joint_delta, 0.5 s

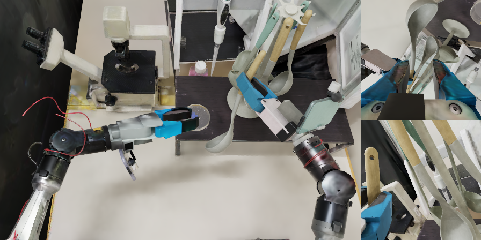R joints -20 58 -64 75 44 95, 388 -191 450, 92 39 -6, 31 -82 -48, 20. L joints -11 80 -71 -72 61 8, 322 -58 377, 25 -94 -23, 76 34 -55, 40. Camera -2 3 1046, 43 -5 -90, -4 -100 3

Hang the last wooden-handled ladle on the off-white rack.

R390494375388555439480 L500500506505502501500
